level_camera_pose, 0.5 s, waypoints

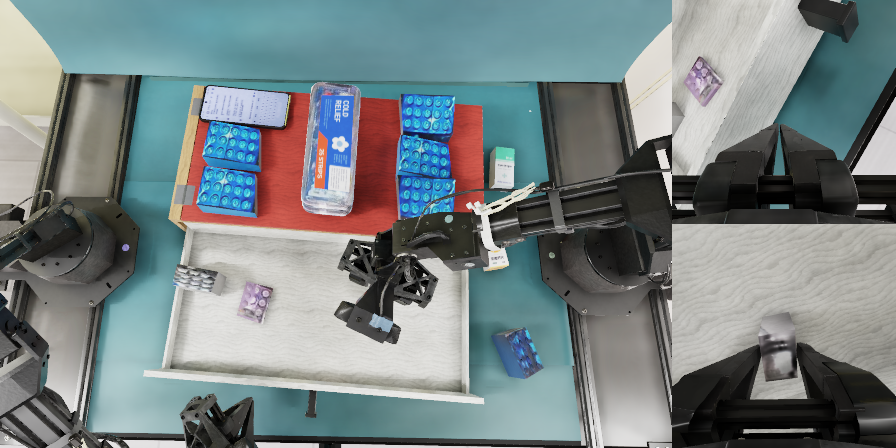R 78 751 102, -9 98 -15, -91 -2 42, 29. L -139 758 -90, 35 73 59, 43 43 -79, 0. Camera 806, 1 96 28, 100 -1 0
R519688275491598485409498542029 L465690228535573559543543421000

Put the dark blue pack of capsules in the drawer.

R520689275492598485409499541039 L465689228535573559543543421000
